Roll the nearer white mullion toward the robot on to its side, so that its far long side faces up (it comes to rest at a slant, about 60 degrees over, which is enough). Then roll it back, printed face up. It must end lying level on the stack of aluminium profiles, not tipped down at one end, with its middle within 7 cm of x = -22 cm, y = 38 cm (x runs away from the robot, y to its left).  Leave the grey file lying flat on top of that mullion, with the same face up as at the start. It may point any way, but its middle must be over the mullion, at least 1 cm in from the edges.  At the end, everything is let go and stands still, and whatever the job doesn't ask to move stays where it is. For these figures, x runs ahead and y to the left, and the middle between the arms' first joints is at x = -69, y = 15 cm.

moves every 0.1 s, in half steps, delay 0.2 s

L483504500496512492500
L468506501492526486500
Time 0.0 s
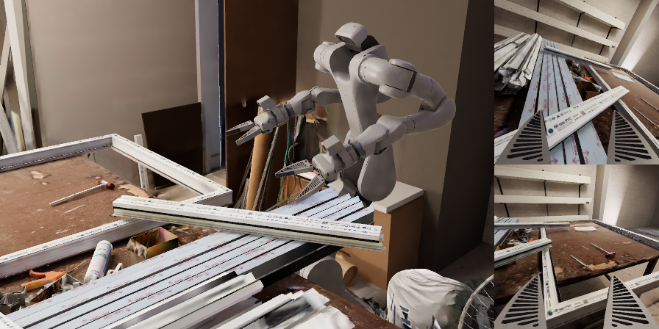C520 R482660764411535471467497595119e642620797 L529664641413537469456469584119e676620709

L451496506490532486500e473596375
L447494506490532488500e459594357
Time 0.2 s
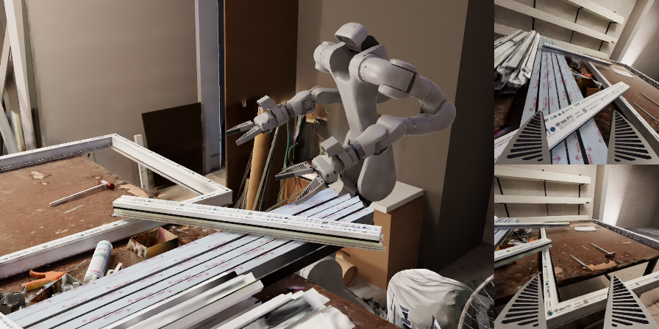C520 R482660764411535471467497595119e642620797 L527666641413542475461474588119e675625703

L445498505486534486500
L448502502488534485500
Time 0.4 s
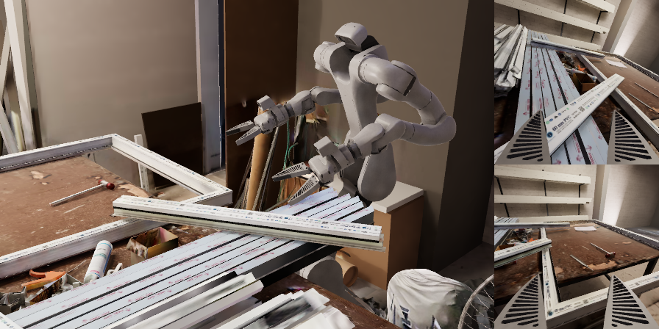C520 R482660764411535471467497595119e642620797 L523666641413546483470478593119e671634690

L449502500489532483500
L447502500488532485500
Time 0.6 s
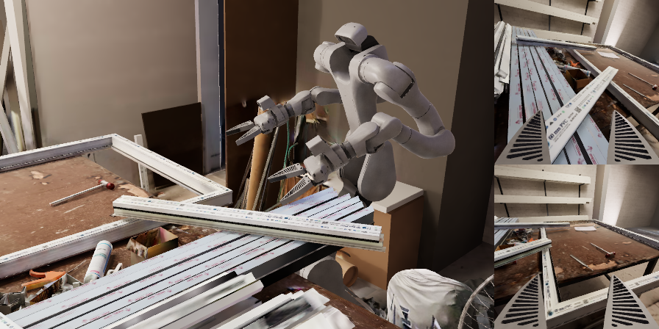C520 R482660764411535471467497595119e642620797 L519667642414551491480483596119e664642676

L448502498487532484500e439474324
L449508494487532484500e450434318
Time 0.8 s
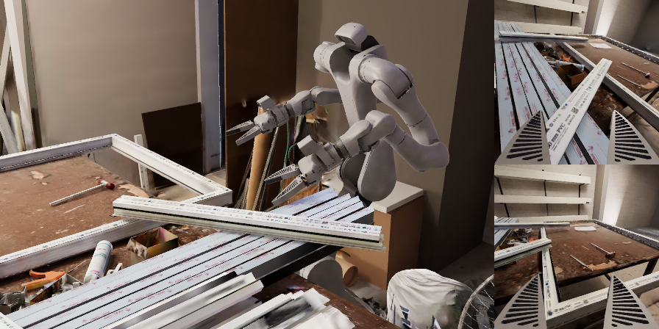C520 R482660764411535471467497595119e642620797 L514668643417556499490487599119e657645662

L451516488485532482500e437420328
L448514485483532481500
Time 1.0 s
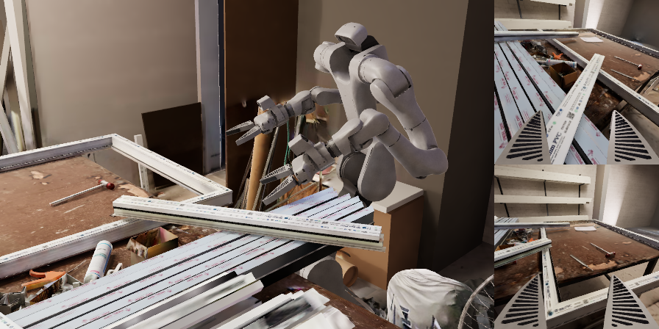C520 R482660764411535471467497595119e642620797 L510670644420560507500490599119e651641646

L443516492485530484500
L443516492488528485500
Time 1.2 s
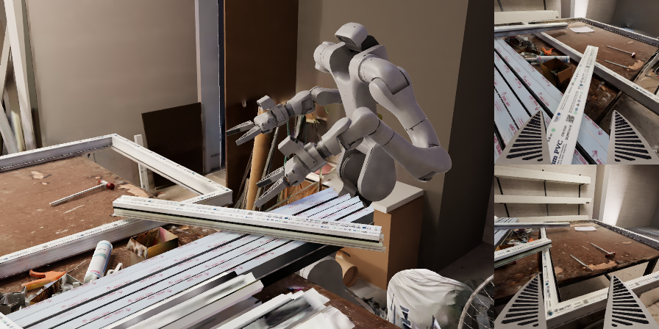C520 R482660764411535471467497595119e642620797 L505672644426566513511494599119e644634631

L458506487490516492500e450414428
L466502483492508497500e469424450
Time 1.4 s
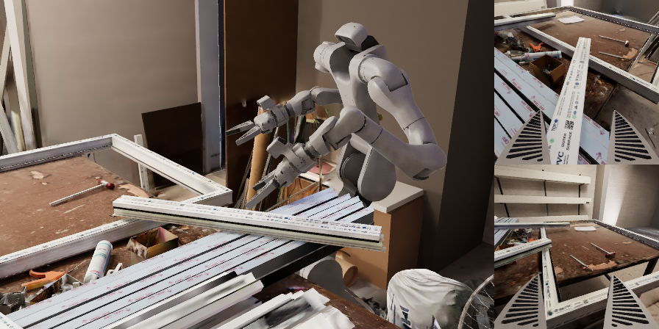C520 R482660764411535471467497595119e642620797 L500675645432571519522495597119e636626622

L474514495495508496500
L474514495495506496500
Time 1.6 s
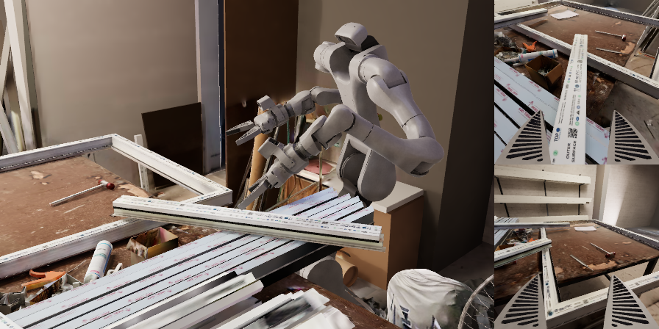C520 R482660764411535471467497595119e642620797 L497676644433572519525498597119e631620616

L476508495496504499500
L479504494497504501500e482452479
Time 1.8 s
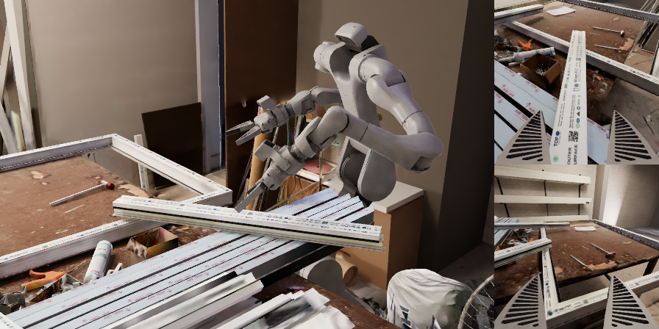C520 R482660764411535471467497595119e642620797 L495678645435574520528498596119e629617614

L482504496e487446478
L488506491496502499500
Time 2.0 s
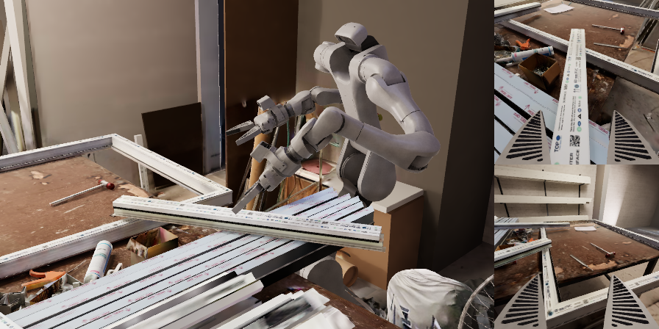C520 R482660764411535471467497595119e642620797 L493679645435573521529498596119e627613612

L491506497
L488500498498502499500
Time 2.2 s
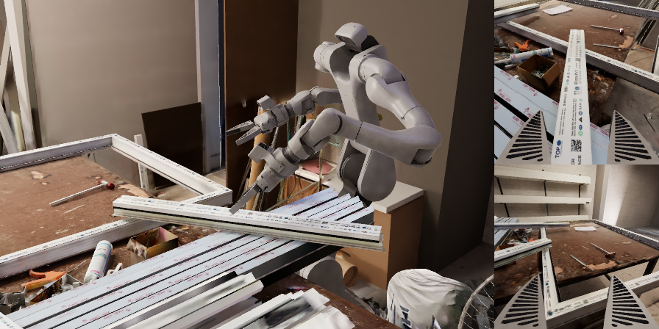C520 R482660764411535471467497595119e642620797 L492680644436574521530499595119e625610611

L489502500e484476490
L488500498498502499500e486474491
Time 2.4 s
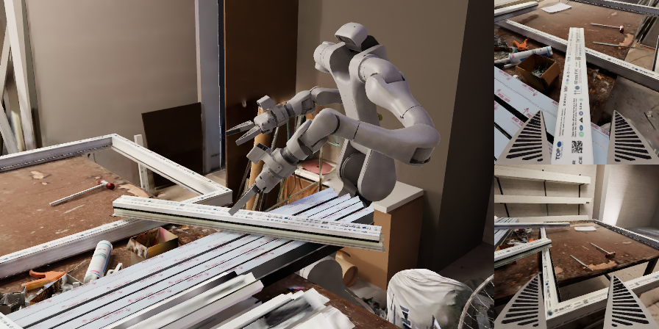C520 R482660764411535471467497595119e642620797 L491681645437575521531499595119e624608610

L491498495
L493494495
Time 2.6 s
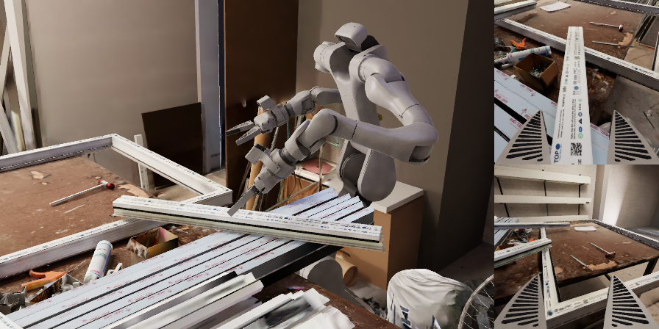C520 R482660764411535471467497595119e642620797 L491682645437575521531499595119e623607610

hold
hold
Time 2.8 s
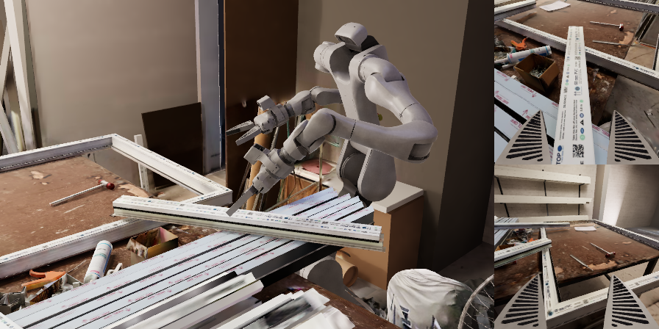C520 R482660764411535471467497595119e642620797 L490681644437575521531500595119e622606609

hold
L485518501
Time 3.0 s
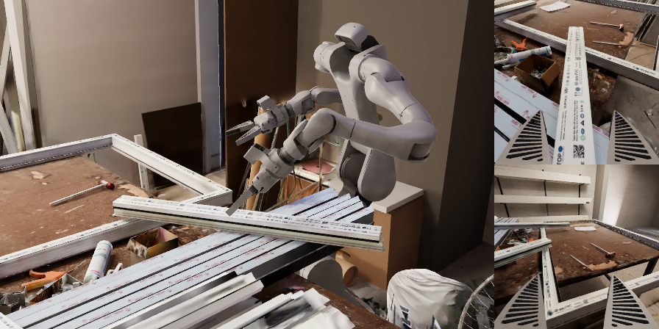C520 R482660764411535471467497595119e642620797 L490681644437575521531500595119e621606609

L473532503
L467524498
L475506497
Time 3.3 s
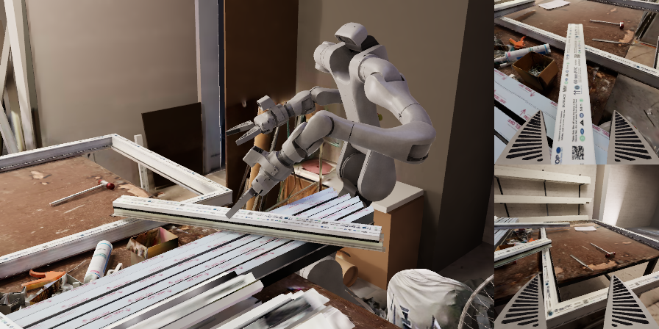C520 R482660764411535471467497595119e642620797 L488686645438576521532499595119e619607609

L481504499
L482512502
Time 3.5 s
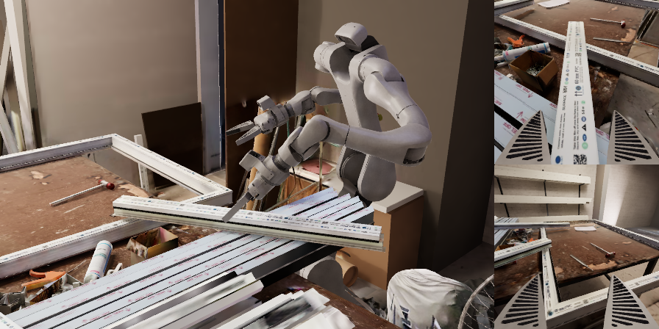C520 R482660764411535471467497595119e642620797 L486687645438575521532500595119e617609609

L482512502
L483508500
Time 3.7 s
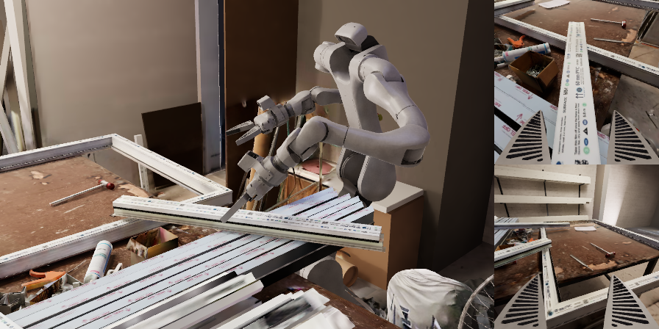C520 R482660764411535471467497595119e642620797 L485689645438575521532500595119e616610609

L487506502
L489504502
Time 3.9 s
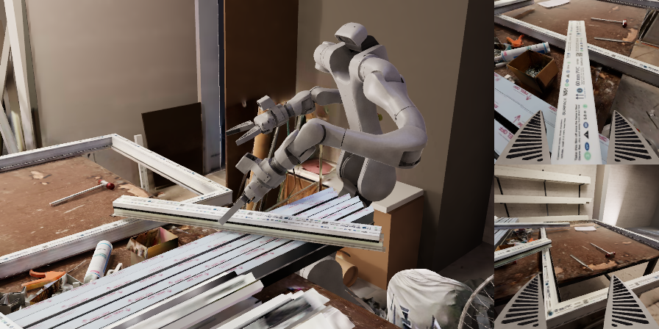C520 R482660764411535471467497595119e642620797 L483690646438575521532500595119e615611609

L489504500e494496498
L490506498e494494498
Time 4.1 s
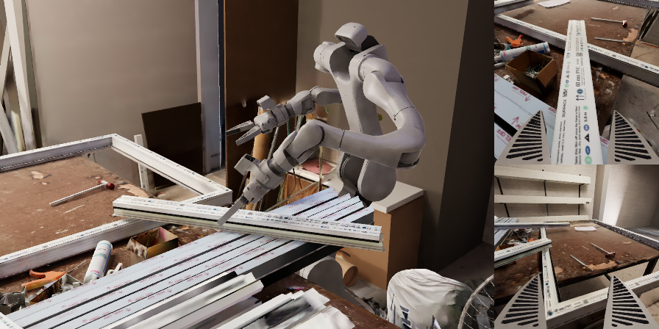C520 R482660764411535471467497595119e642620797 L483690646438575521532500595119e614611609

L490504498
L492502499
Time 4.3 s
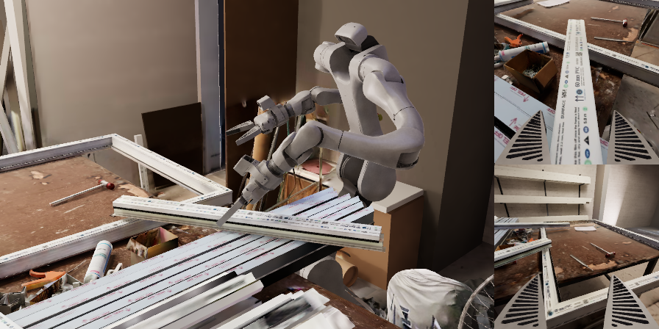C520 R482660764411535471467497595119e642620797 L482691646438575521532500595119e613611609

L494500498
L497498497
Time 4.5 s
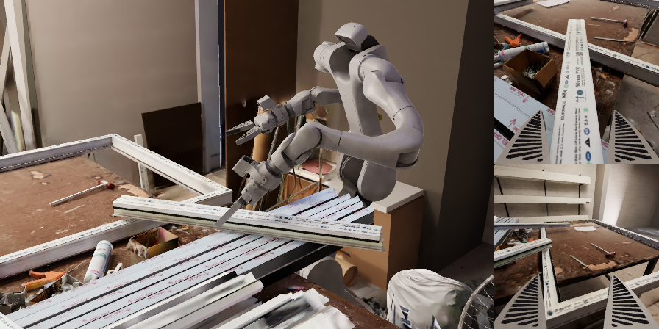C520 R482660764411535471467497595119e642620797 L481692647438575521532499595119e613611609

hold
hold
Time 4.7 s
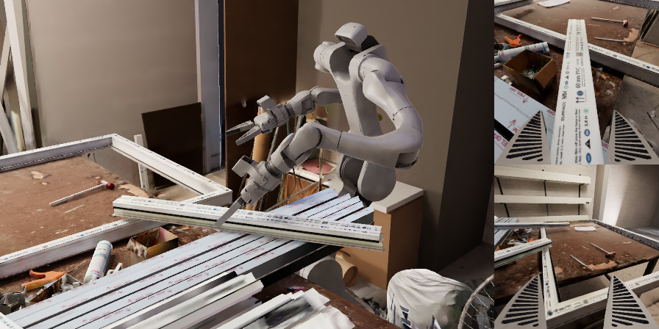C520 R482660764411535471467497595119e642620797 L481692646437575521532500595119e612611609

L499500497501500503460
L499500497501500503460
L503504499500500500460
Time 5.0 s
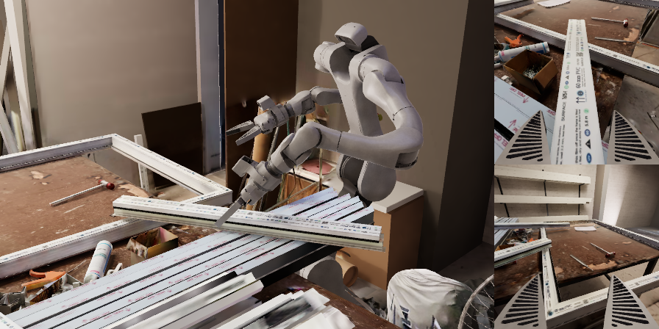C520 R482660764411535471467497595119e642620797 L480691646437574521532500595100e613611609

L502502501501500498460
L502502501501500498460
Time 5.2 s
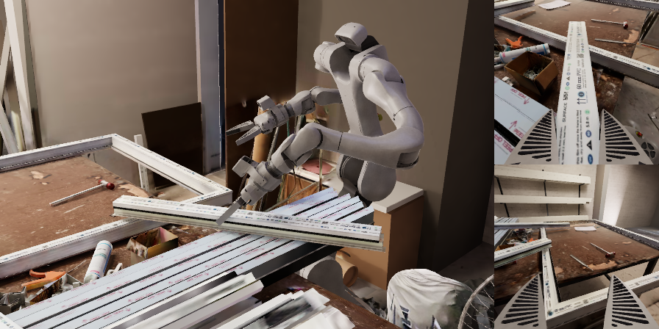C520 R482660764411535471467497595119e642620797 L481691646436574521532500595082e613611609

L502502501500500500460
L502496505485500505490
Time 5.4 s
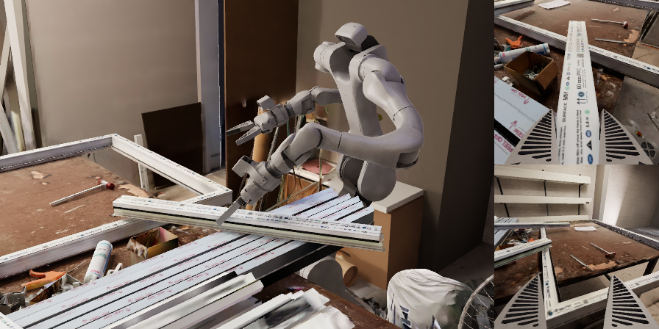C520 R482660764411535471467497595119e642620797 L481691646437575521532500595082e613611609

L505490510471502511490
L505490515464502512490
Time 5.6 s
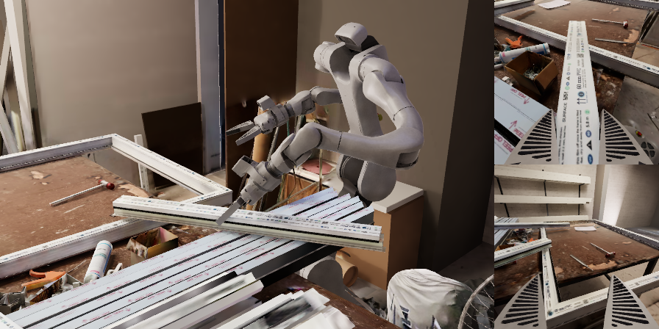C520 R482660764411535471467497595119e642620797 L481691646436574518531503595082e613612610

L504492523465502513490
L504492525465504513490
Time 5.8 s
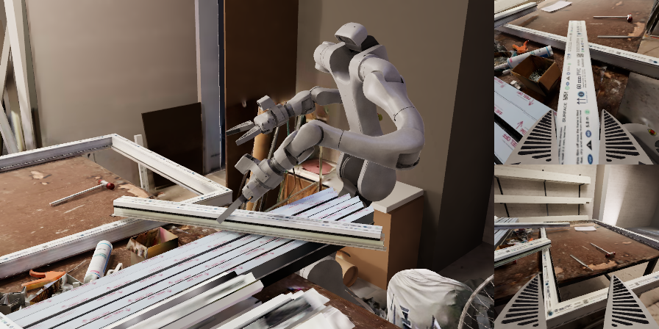C520 R482660764411535471467497595119e642620797 L481691646433574508531517593082e614613610

L504492525465504513490
L503494522465502513490
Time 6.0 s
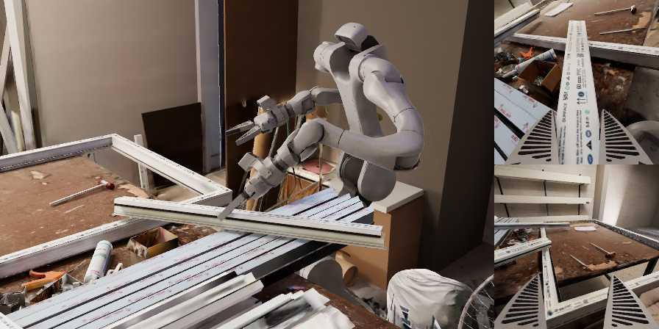C520 R482660764411535471467497595119e642620797 L482691647430571499530531590082e613616611

L503494522467502514490e471526511
L503496522467502514490e466524511
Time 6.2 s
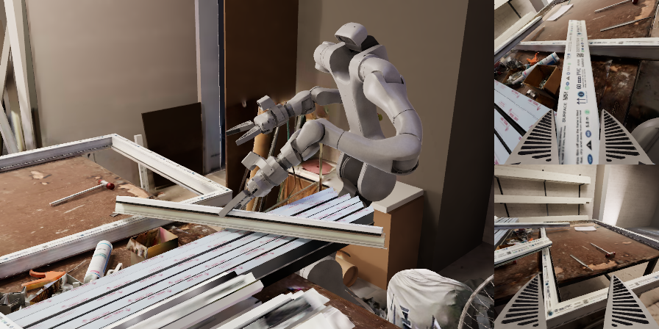C520 R482660764411535471467497595119e642620797 L483691649427567491529544585082e611620613

L501496522466504511490
L501496522466504511490
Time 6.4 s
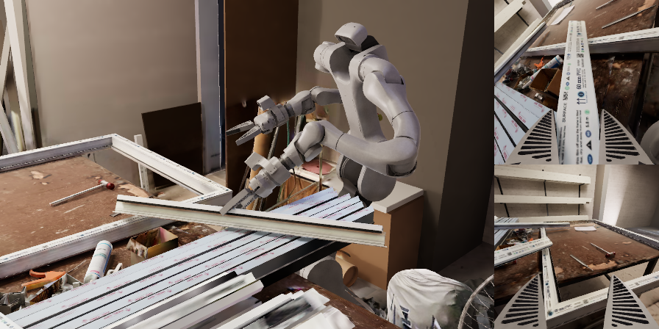C520 R482660764411535471467497595119e642620797 L483691650424562483527555579081e608623614

L499498519465502513490
L499498519470502512490
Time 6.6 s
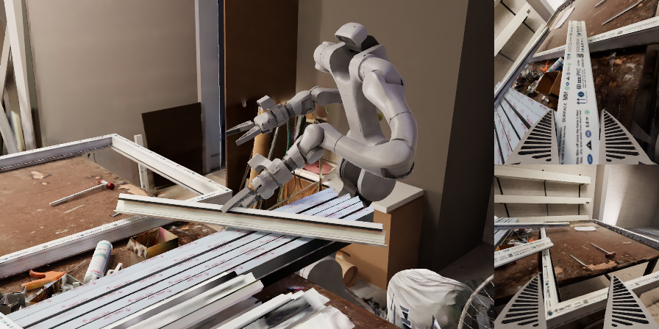C520 R482660764411535471467497595119e642620797 L484692651421557476526566571081e605627616

L497498514474502512490
L497498509479500510490
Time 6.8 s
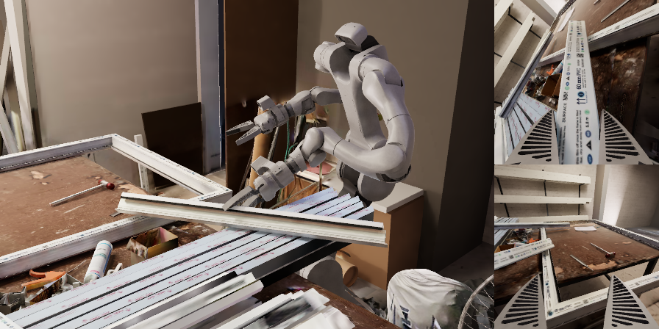C520 R482660764411535471467497595119e642620797 L484692653419550470523575562081e602631619

L495500507480500508490
L495500507480500508490
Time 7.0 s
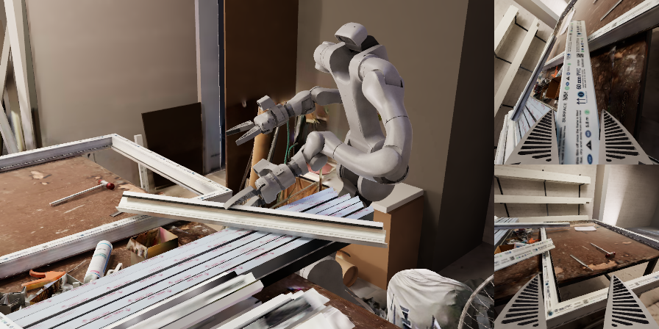C520 R482660764411535471467497595119e642620797 L485693654417545467521580556081e600634622

L495502507480500508490e496534533
L496500505485500507490e506532530
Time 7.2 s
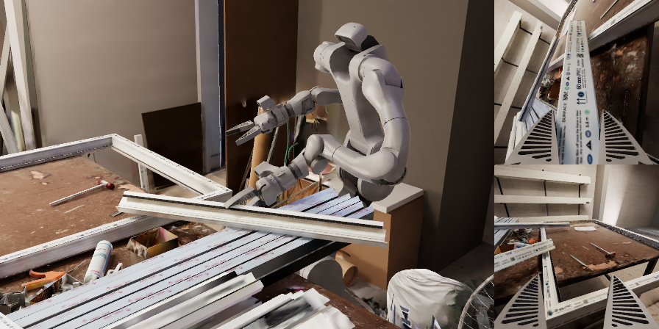C520 R482660764411535471467497595119e642620797 L485693655416541464519584550081e599637625

L501500504494500504490
hold
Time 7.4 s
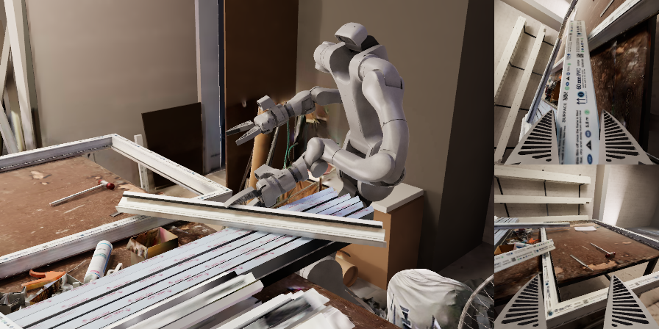C520 R482660764411535471467497595119e642620797 L484694655415537461517588545081e599640627

L497496501
L497496501
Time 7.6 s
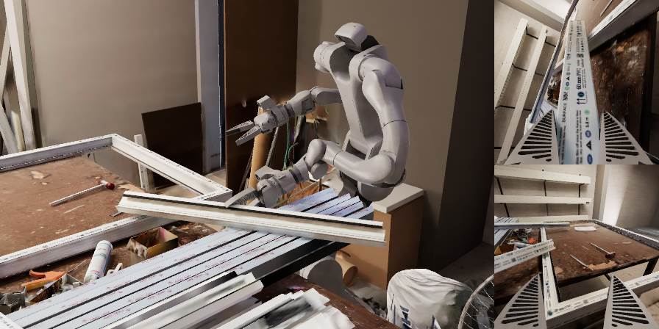C520 R482660764411535471467497595119e642620797 L484694655415536461517588544081e599641628

L497496501
L497496501
L497496501
L497496501
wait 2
L498498499500500500516
L498498499500500500516
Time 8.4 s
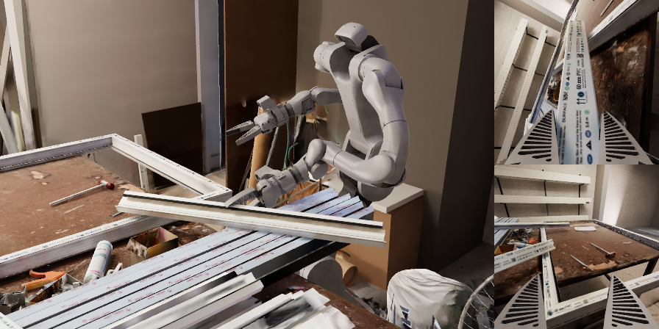C520 R482660764411535471467497595119e642620797 L484694655415536461517588545081e599641628

L500498500500500500515
hold
